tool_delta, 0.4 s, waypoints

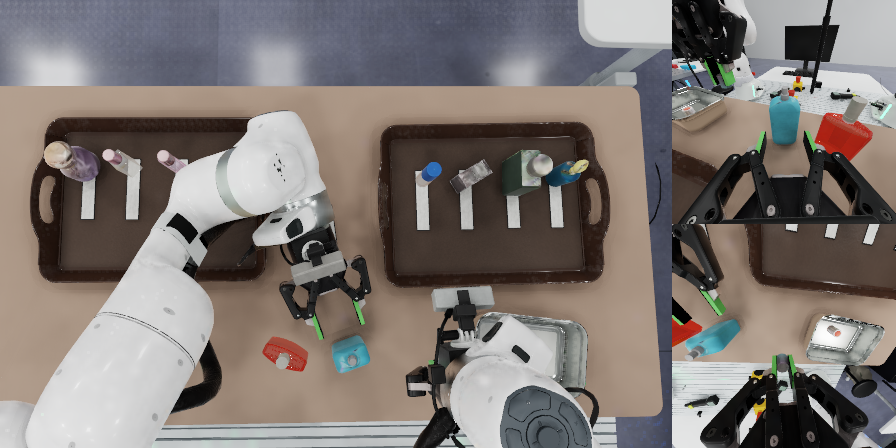R 175 720 -140, 0 100 0, 100 0 9, 21. L 27 785 -84, 32 26 -91, -94 1 -33, 65. Camera 854, 3 99 10, 100 -3 0

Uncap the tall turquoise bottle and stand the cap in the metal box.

R478624565500501518479 L502501497500500500499
